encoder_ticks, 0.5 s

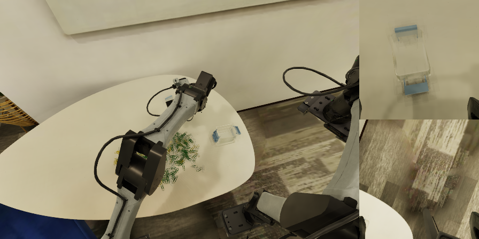R joints -47 74 89 -82 8 18, 161 -438 267, 16 -38 -91, -92 -40 0, 97. L joints -45 136 124 -53 -30 -46, 451 -104 100, 61 10 -79, 14 -99 -1, 98. Camera 12 27 701, 52 -14 -84, -27 -96 0
1515,2886,3057,1117,2143,2254,97,1538,3598,3454,1450,1708,1522,98

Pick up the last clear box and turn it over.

1424,2921,3136,1099,2062,2090,98,1551,3623,3472,1464,1696,1530,98
